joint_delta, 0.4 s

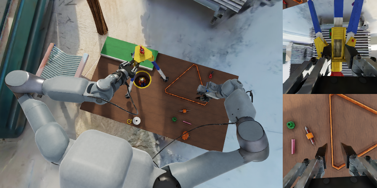R joints -139 -43 62 70 51 8 -50, 502 -332 285, 0 34 -94, 100 0 0, 28. L joints -12 -36 52 -134 74 -17 65, 507 61 546, 82 -27 -51, 31 95 -1, 22. Camera 115 -83 1541, 23 7 -97, 30 -95 0

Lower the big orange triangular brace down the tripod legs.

R500500500500500500500501 L512498509503517509494478
